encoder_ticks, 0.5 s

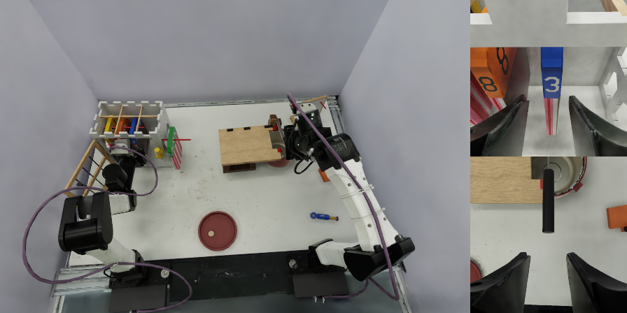R joints 18 78 91 -66 10 12, 304 -234 294, 64 2 -77, 4 -100 0, 37. L joints 7 99 30 69 10 0, 446 333 153, 100 -5 0, -5 -100 0, 41. Camera -99 -21 995, 49 -3 -87, -7 -100 -1
2248,2935,3087,1301,2160,2184,37,2132,3173,2388,2832,2161,2044,41

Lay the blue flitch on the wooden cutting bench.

2248,2935,3087,1301,2160,2184,38,2129,3180,2407,2816,2167,2041,41
